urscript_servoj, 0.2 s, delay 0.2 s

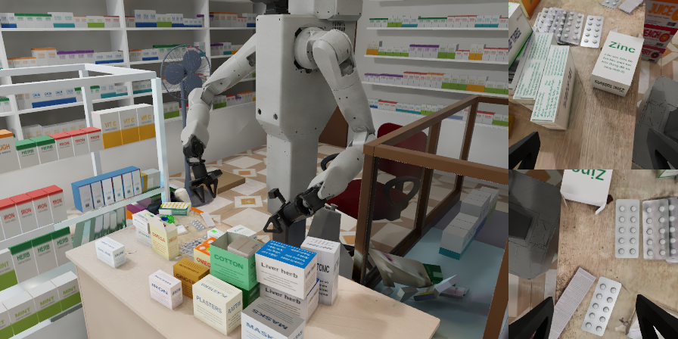R joints -39 -41 79 98 5 -25 55, 410 -30 140, -12 37 -92, 94 35 2, 68. L joints -28 6 23 -104 -24 -2 78, 313 290 133, 36 -67 -65, -88 -48 1, 85. Torso joints -144. Base. Head 0 66. Camera 1055 1335 813, -51 -79 -34, -84 54 0
servoj([-0.6788, -0.7180, 1.3765, 1.7040, 0.0951, -0.4446, 0.9583]) # right
rq_move(63) # right
servoj([-0.4894, 0.1026, 0.4034, -1.8197, -0.4235, -0.0413, 1.3609]) # left
rq_move(15) # left
set_torso([-0.144])
set_base([0.000, 0.000, 0.0000])
set_head([0.0005, 1.1550])

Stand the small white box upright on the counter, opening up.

servoj([-0.5571, -0.5735, 1.2869, 1.6644, 0.2854, -0.5666, 1.0015]) # right
rq_move(11) # left
set_base([0.000, 0.000, -0.0005])
